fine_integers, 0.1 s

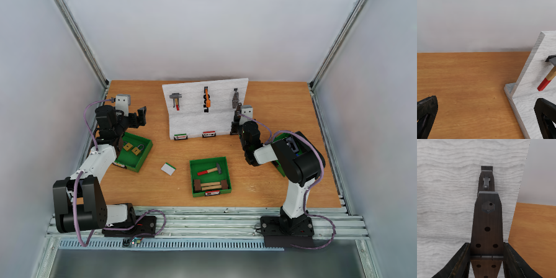R 455 -135 135, 98 13 -15, 13 -99 1, 30. L 415 306 213, 92 -17 -35, -15 -99 9, 92. Camera -156 5 951, 50 0 -86, 0 -100 1
45530,-13460,13455,-23146,-1683,-19986,2989,41520,30586,21317,24546,-1106,16965,9240

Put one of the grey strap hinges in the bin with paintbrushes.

41416,-16528,16147,-25048,-2690,-17720,0,41523,30587,21329,24543,-1108,16969,9240
